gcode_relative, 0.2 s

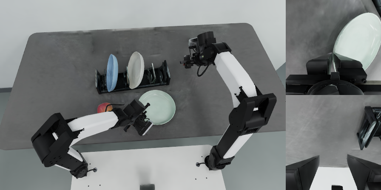R 445 -238 175, 49 6 -87, -12 99 0, 50. L 227 17 27, 31 -38 -87, 55 -68 49, 4. Camera -87 28 859, 47 -2 -88, -4 -100 0

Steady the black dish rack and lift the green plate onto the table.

T1 G91 G1 X-0.1 Y0.3 Z0.0 A0.0 B0.0 C0.0 S50.0
T2 G91 G1 X0.0 Y0.6 Z-2.3 A0.1 B0.2 C-0.1 S0.0
